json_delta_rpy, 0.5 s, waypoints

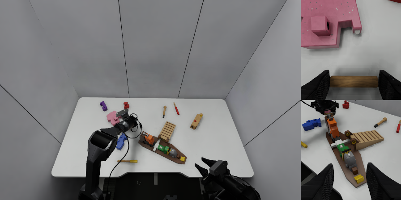R 134 -198 217, 71 56 -44, 62 -79 0, 38. L 446 208 42, 44 27 -86, 51 -86 0, 59. Camera -101 59 970, 63 -2 -77, 0 -100 2

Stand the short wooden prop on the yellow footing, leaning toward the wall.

{"right": {"position": {"x": 89.2, "y": 12.2, "z": 84.2}, "rotation": {"roll": 8.5, "pitch": -15.8, "yaw": -9.6}, "grip": 0.32}, "left": {"position": {"x": -51.5, "y": -56.6, "z": 77.5}, "rotation": {"roll": -23.5, "pitch": -10.8, "yaw": -1.8}, "grip": 0.18}}
